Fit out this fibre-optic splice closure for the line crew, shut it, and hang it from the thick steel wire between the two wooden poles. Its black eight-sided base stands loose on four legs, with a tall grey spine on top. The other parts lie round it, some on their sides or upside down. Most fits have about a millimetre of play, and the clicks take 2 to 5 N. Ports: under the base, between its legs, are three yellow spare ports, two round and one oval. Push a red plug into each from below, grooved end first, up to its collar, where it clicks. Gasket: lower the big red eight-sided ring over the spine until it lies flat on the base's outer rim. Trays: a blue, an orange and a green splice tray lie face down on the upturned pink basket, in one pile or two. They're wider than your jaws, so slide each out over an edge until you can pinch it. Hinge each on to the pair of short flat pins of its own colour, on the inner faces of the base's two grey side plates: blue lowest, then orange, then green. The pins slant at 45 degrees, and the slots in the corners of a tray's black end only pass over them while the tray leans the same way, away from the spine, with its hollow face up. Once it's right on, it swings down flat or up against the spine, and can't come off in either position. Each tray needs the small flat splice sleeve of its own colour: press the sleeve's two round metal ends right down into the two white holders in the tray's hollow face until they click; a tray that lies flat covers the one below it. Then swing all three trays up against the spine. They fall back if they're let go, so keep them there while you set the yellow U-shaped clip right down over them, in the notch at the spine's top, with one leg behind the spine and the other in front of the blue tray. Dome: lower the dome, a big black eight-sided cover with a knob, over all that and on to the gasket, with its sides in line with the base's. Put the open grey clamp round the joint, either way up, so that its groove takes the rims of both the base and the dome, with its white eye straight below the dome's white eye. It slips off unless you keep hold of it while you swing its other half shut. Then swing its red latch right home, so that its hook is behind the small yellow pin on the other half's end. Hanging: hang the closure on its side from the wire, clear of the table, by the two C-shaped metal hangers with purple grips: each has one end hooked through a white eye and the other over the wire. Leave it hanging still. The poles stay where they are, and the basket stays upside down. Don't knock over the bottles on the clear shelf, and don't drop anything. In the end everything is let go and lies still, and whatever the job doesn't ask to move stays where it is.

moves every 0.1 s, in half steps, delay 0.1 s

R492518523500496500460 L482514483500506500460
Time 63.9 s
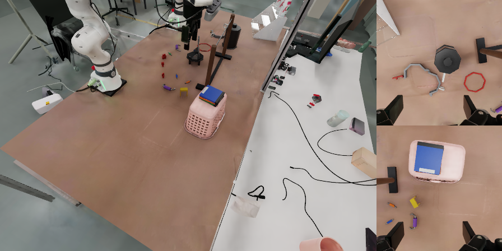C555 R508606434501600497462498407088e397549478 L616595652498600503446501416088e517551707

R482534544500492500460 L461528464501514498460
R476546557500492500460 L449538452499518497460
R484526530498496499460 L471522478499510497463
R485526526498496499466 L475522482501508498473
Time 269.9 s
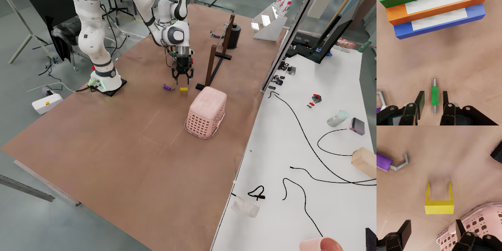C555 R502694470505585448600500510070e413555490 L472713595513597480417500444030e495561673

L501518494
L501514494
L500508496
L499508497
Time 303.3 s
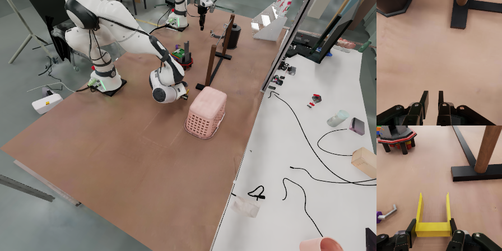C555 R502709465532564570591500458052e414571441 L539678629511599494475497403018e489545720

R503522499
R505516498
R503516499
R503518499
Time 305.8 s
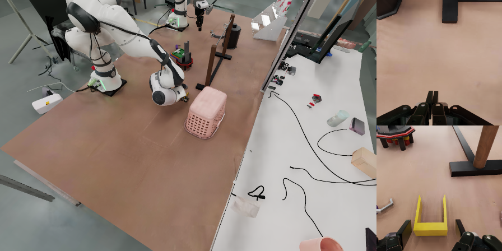C555 R502712463533564570590499457070e415573440 L534679627514599496465501406004e489545718

R486472531 L463518471507526490500
R491472524 L460518472506520492500
R493482506 L459518470505520494500
R496498500 L463518471507528490500
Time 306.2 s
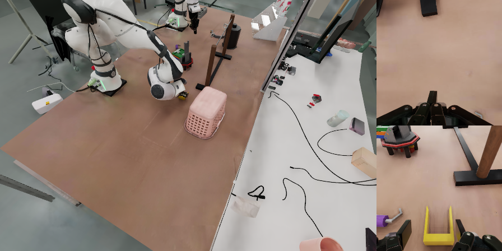C555 R500705466533564570591499458070e412567445 L525683621519598498450508414000e490546712

R496502500 L460516472506520492500
L455518468505518494500
L462518469507526490500
L460518472506522492500
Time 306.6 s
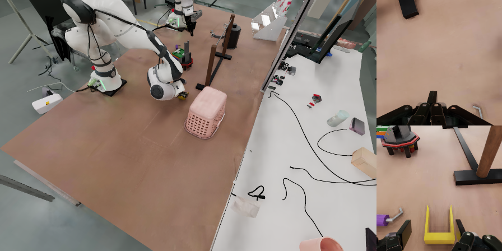C555 R500705466533564570591500458070e411567445 L517686615525597498436515424000e492547707

L455518473506520492500
L462516469509528491500
L464518474506520492500
L460520472508518493500
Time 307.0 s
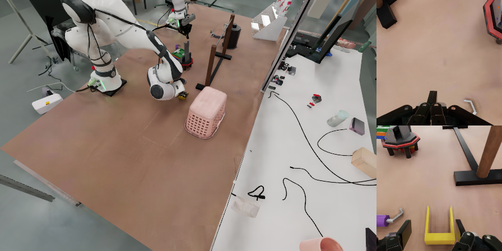C555 R500705466533564570591500458070e411567445 L507690610531595498425523438000e494548699

L464516468509528491500
L446522464512534488500
L448522465513532486500
L462520467513530486500
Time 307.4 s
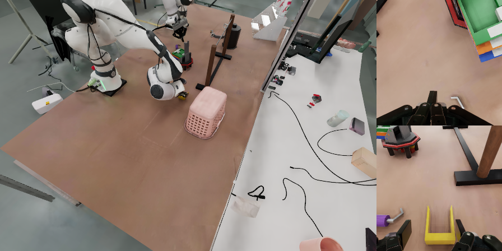C555 R500705466533564570591500458070e411567445 L498693604537593498416533457000e496552690

L464520468515532487500
L464520472518532486500
L468516474518530486500
L472514476518530486500
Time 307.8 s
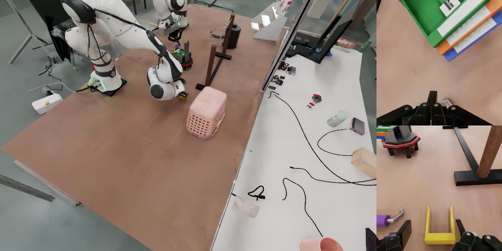C555 R500705466533564570591500458070e411567445 L492697599545589498412544479000e497556681

L473516477518530486500
L475516477518530486500
L477516478518530486500
L481514480519530487500
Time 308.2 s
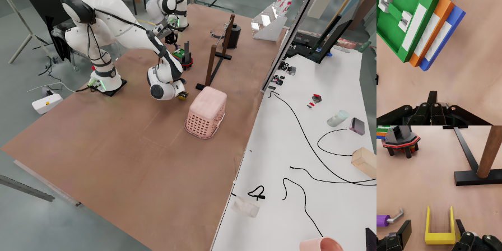C555 R500705466533564570591500458070e411567445 L486700594555584498417555508000e495563671

L482514481519528487500
L484512482520528485500
L486512482518528484500
L487512485520528485500
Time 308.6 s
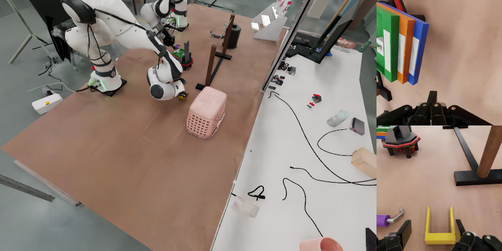C555 R500705466533564570591500458070e411567445 L483702591562578496427560534000e492568665

L490512484520528485500
L492512485520528485500
L491512487521528483500
L494510489521528483500
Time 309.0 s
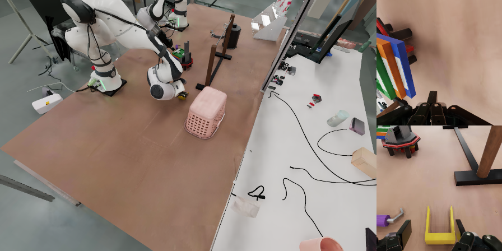C555 R500705466533564570591500458070e411567445 L481704588570571493444560557000e489573660

L495510487521526483500
L497510488520526485500
L496510489521526483500
L496510489521528483500
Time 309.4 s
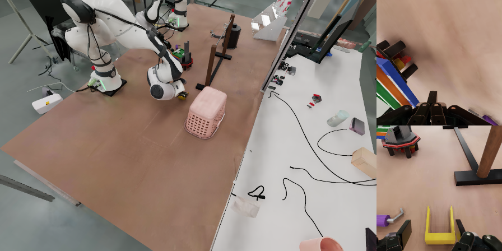C555 R500705466533564570591500458070e411567445 L480705586576564489464555575000e485578657

L498510490521528483500
L498510490521526483500
L500510491521526483500
L496510489521528483500
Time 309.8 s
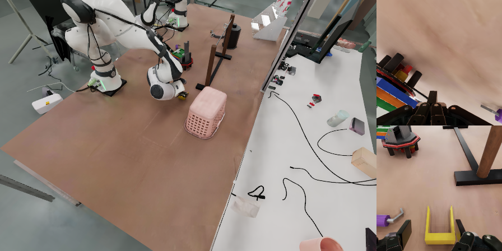C555 R500705466533564570591500458070e411567445 L480706584581556483487545588000e482581655

Re495502491 L498510490521528483500
Re495502491 L500510491521526483500
L498510490523526484500
L498510490523526484500
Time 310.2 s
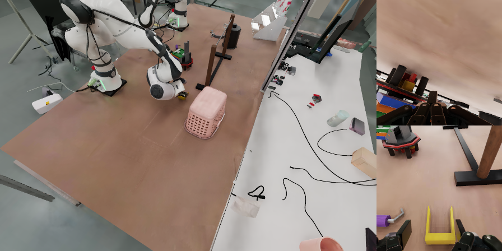C555 R500704466533564570591500458070e410567444 L479708582583550475510531595000e479583653

L497508492520528485500
L499510493520528485500
L497512492521528483500
L498510490521526483500
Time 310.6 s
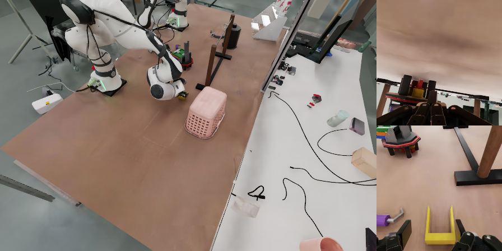C555 R500705466533564570591500458070e411567444 L479709580582546466530516594000e478584653

L496512489521528483500
L499508497512516493500
L500506500
hold
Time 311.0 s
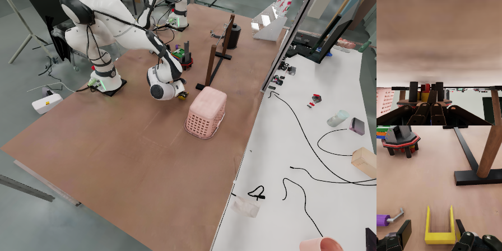C555 R500705466533564570591500458070e411567444 L479710579581542458546500589000e477585653

hold
L498504504
L498504504
hold
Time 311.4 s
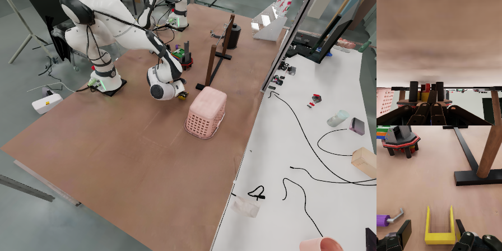C555 R500705466533564570591500458070e411567443 L479710579581542458546500589000e477584653

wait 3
R506520496
R514542493
R512548493
R504538495
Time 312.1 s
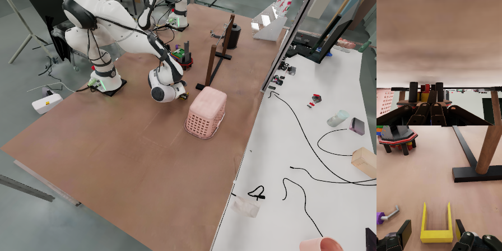C555 R501710466533563570590500457070e412570441 L479710579580543459546500589000e477584653

R499516497
R500512500
R500512500
R499512497
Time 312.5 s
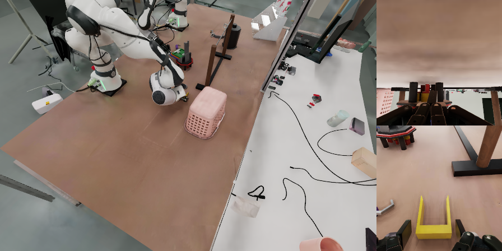C555 R502714465533563570590500457070e414574438 L479710579580543459546500589000e477584653

R499508497
R498508499
R498506499499500502460
R498504499499500502460
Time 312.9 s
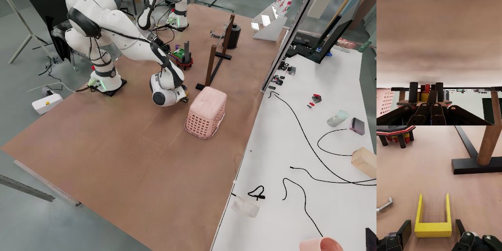C555 R502715465533563570590500457068e415575437 L479710579580543459546500589000e477585653

R498500499500500500460
R500500500498498499460
R498500499498498499460
R498500499499500502460
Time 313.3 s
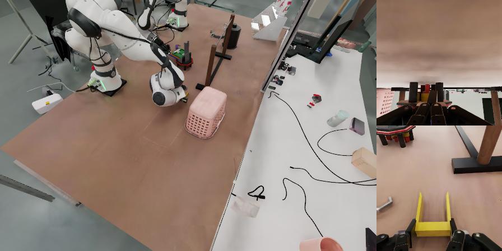C555 R502715465533564570590500457052e415575437 L479710579580543459546500589000e477585653

R498500499499500502460
hold
hold
hold
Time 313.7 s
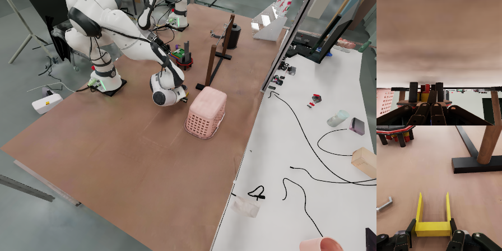C555 R502715465533564569590500457052e415574438 L479710579580543459546500589000e477585653

hold
R498472504
R499442506501498503490
R500410529504492511490
R500404547506486516490
R499408559506482520490
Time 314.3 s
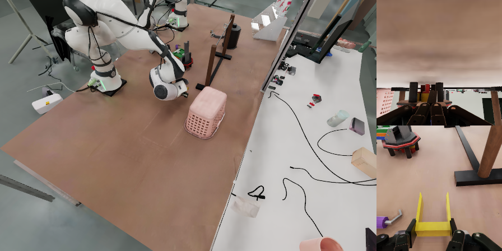C555 R501703469527564572592505461052e412567445 L479710579580543459546500589000e477585653

R501408555505484522490
R501404555502484523490
R500406557502482523490
R500408562497482525490
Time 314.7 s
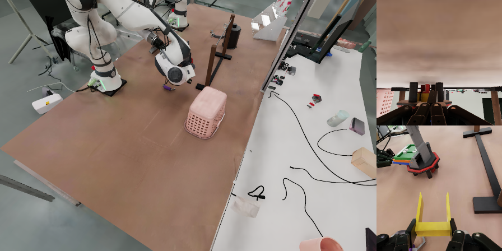C555 R501683481507565576594521473052e410560456 L479710579580543459546500589000e477585653

R502410558494484528490
R501412560489484528490
R501412564488482530490
R503422561482484529490
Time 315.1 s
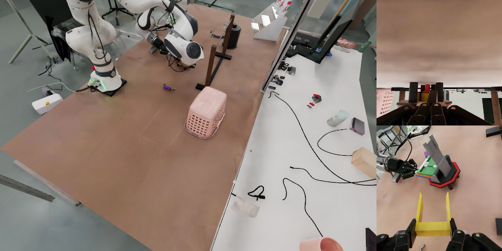C555 R500665494484569571591538483052e409556464 L479710579580543459546500589000e477585653

R503430559480484528490
R502440558477486527490
R502448556475488526490
R504456553471490520490
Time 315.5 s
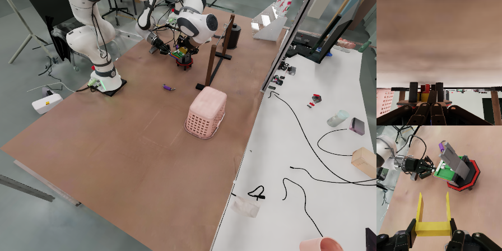C555 R499651507463574556583553485052e414557469 L479710579580543459546500589000e477585653

R504460553469490519490
R504470553468492516490
R507474552466494515490
R505482551465496513490
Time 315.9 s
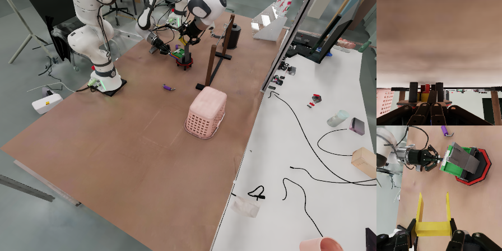C555 R499644518450579535577559477052e421561474 L479710579580543459546500589000e477585653

R503484550464496510490
R503490550464496505490
R505494546463498503490
R505500546464500501490
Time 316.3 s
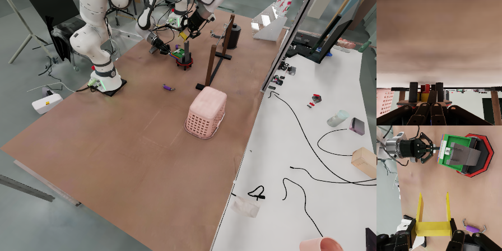C555 R499642528445583512575555463052e428566482 L479710579580543459546500589000e477585653

R505502546462500500490
R506506545464502496490
R507506547465502495490
R505508546464504492490
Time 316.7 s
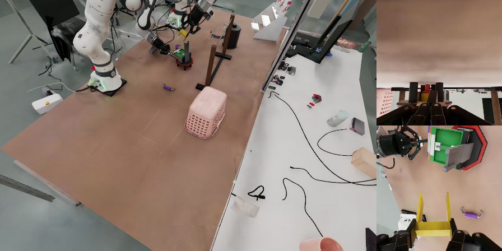C555 R499643537446584489575542449052e434571492 L479710579580543459546500589000e477585653

R504510544465504490490
R505514546467504487490
R505514542467504485490
R504508524482502492490
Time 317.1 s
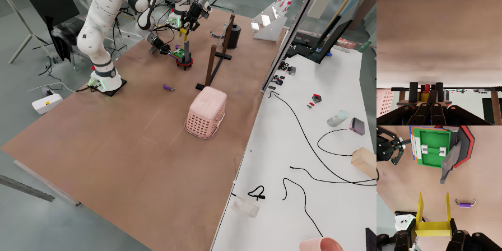C555 R500646546453583469576520438052e437577504 L479710579580543459546500589000e477585653

R503508521486504493490
R505506518482506492490
R503510528480502491490
R499510526487500494490
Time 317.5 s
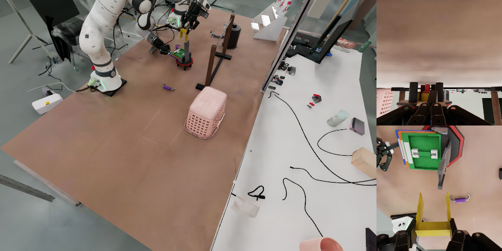C555 R500648551458580458575505434052e438582511 L479710579580543459546500589000e477585653

R504504511493502497490
R505498503493504497490
R501506516491502496490
R498508523489502495490
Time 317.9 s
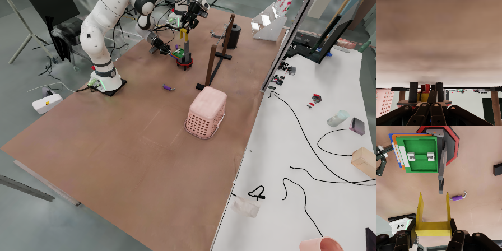C555 R500649554460579452575497434052e439586517 L479710579580543459546500589000e477585653

R502504514491502496490
R504504511491502496490
R500504509495502497490
R499502506
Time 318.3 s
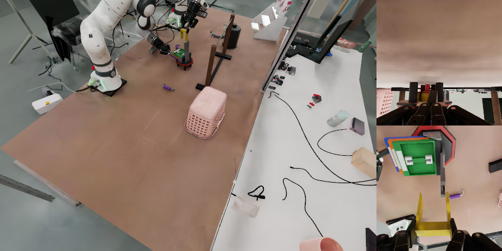C555 R500650557463576447574490433052e439590522 L479710579580543459546500589000e477585653

hold
hold
hold
R496502503
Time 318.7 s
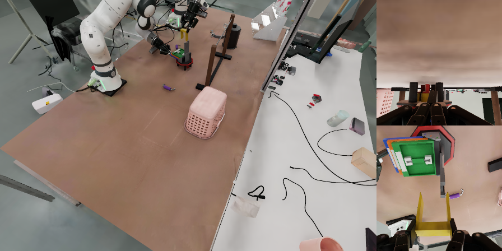C555 R501650557463576447573489433052e439591523 L479710579580543459546500589000e477585653

hold
hold
hold
hold
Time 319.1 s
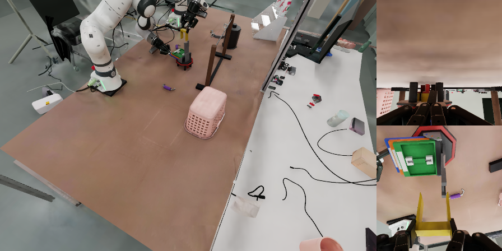C555 R500650557462576447573490433052e439591523 L479710579580543459546500589000e477585653

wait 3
L514498489
L529496476
L539494469
L536492470
L515476487
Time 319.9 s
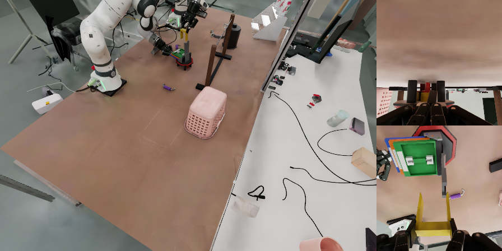C555 R500650557462576447573490433052e439591523 L485710574581542459545500589000e479584653

L499460497
L496450505
L500450504
L507456499
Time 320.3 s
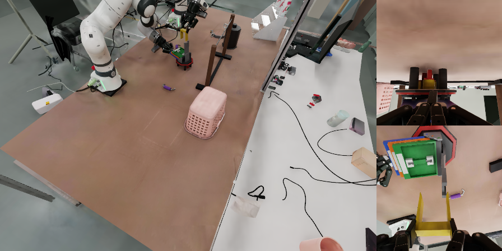C555 R500650557462576447573490433052e439591523 L485703573580542458546500589000e480580655

L509458495
L515458492
L516458490
L520462485
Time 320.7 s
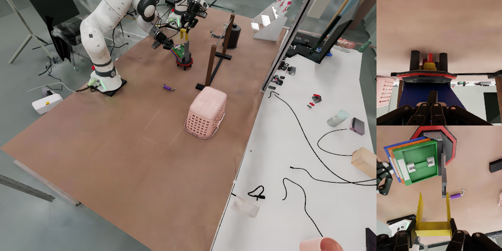C555 R500650557462576447573490433052e439591523 L487694571581542459546500589000e482574659

L521466483
L527472480
L528478478
L519488482
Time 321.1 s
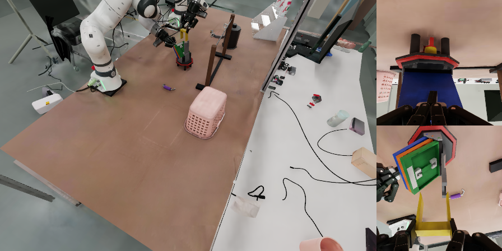C555 R500650557462576447573490433052e439591523 L492687568581543459545500589000e485571662

L516494485
L516496485
L519496482
L517498483
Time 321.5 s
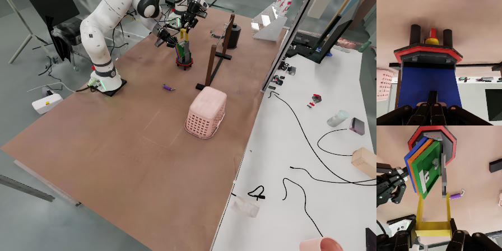C555 R500650557462576447573490433052e439591523 L495686565581542459546500589000e486571662

L512500488
L510500489
L506502492
L509502491
